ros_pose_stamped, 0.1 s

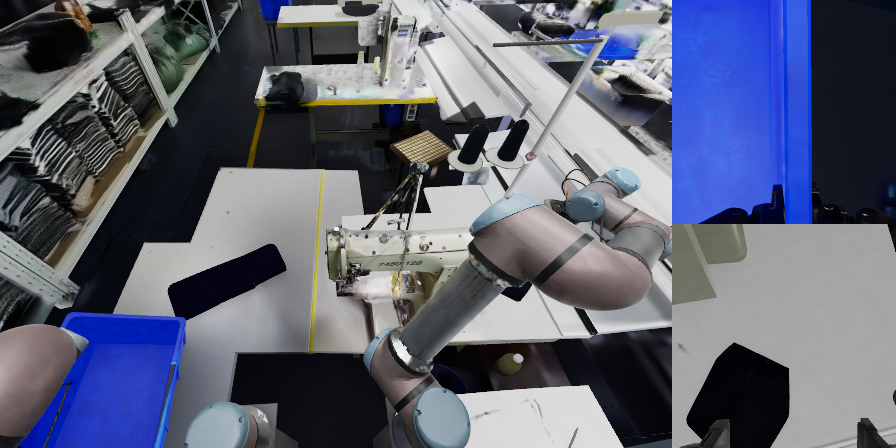R 520 -716 345, 16 20 -97, 97 -20 12, 88. L 60 801 259, -2 26 -96, -5 96 26, 18. Camera -69 -17 1158, 64 -2 -77, -5 -100 -1
right_pose: {position: {x: 0.5196, y: -0.7161, z: 0.3453}, orientation: {x: -0.765, y: -0.632, z: -0.126, w: 0.025}}
right_gripper: {position: 0.0876}
left_pose: {position: {x: 0.0599, y: 0.8009, z: 0.2595}, orientation: {x: 0.025, y: -0.991, z: -0.133, w: 0.007}}
left_gripper: {position: 0.0177}

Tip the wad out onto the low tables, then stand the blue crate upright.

right_pose: {position: {x: 0.5195, y: -0.7161, z: 0.3452}, orientation: {x: -0.765, y: -0.632, z: -0.126, w: 0.025}}
right_gripper: {position: 0.0874}
left_pose: {position: {x: 0.0461, y: 0.8276, z: 0.2018}, orientation: {x: 0.029, y: -0.998, z: -0.055, w: 0.004}}
left_gripper: {position: 0.0000}
